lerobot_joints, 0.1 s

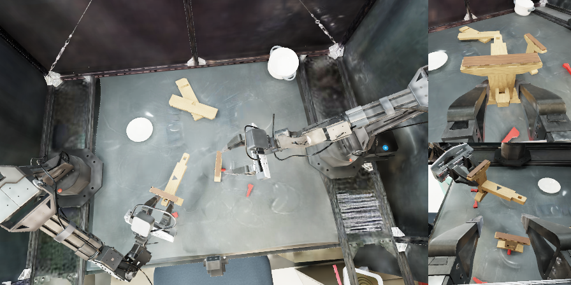R joints 9 -21 49 60 -4 -57, -48 -64 222, -8 91 -42, 100 8 -2, 53. L joints -51 23 20 60 93 -136, -122 125 134, 83 -44 -33, -47 -88 1, 33. Camera -222 -22 923, 31 -2 -95, -10 -99 -2
{"right_j1.pos": 9.2, "right_j2.pos": -21.4, "right_j3.pos": 48.8, "right_j4.pos": 60.3, "right_j5.pos": -4.5, "right_j6.pos": -56.9, "right_grip.pos": 85, "left_j1.pos": -50.6, "left_j2.pos": 22.8, "left_j3.pos": 20.1, "left_j4.pos": 60.4, "left_j5.pos": 92.9, "left_j6.pos": -135.6, "left_grip.pos": 53}

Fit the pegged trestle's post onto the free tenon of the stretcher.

{"right_j1.pos": 20.0, "right_j2.pos": -24.6, "right_j3.pos": 59.2, "right_j4.pos": 64.3, "right_j5.pos": -23.6, "right_j6.pos": -51.6, "right_grip.pos": 85, "left_j1.pos": -50.6, "left_j2.pos": 22.8, "left_j3.pos": 20.1, "left_j4.pos": 60.4, "left_j5.pos": 92.9, "left_j6.pos": -135.6, "left_grip.pos": 0}
